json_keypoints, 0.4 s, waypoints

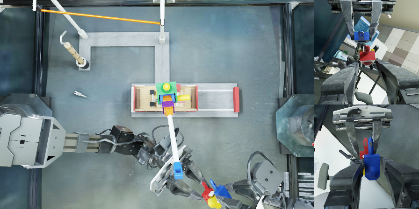R -159 -140 260, 9 67 -74, 59 -64 -50, 26. L -166 -98 218, -47 -78 41, -57 62 54, 25. Camera -3 4 857, 8 2 -100, 1 -100 -2
{"right": {"points": [-170.2, -219.9, 348.9, -172.4, -125.4, 271.6, -145.6, -154.5, 248.7]}, "left": {"points": [-110.1, -3.8, 169.3, -179.1, -84.0, 230.3, -153.4, -112.0, 205.8]}}

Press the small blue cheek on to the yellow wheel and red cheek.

{"right": {"points": [-171.2, -218.0, 351.2, -166.2, -130.5, 268.6, -154.5, -143.1, 258.4]}, "left": {"points": [-111.2, -3.9, 170.2, -172.3, -92.7, 223.8, -160.8, -104.9, 213.0]}}
